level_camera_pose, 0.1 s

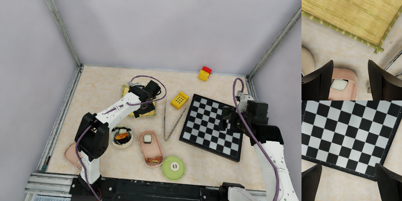R 379 740 340, 4 77 64, 100 1 -6, 86. L -22 839 452, -10 91 40, 90 -8 42, 57. Camera 943, 2 85 53, 100 -2 0
R595685335504577564600501494086 L495710363490591540590492542057

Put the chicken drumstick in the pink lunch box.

L495711381493592539568476569058
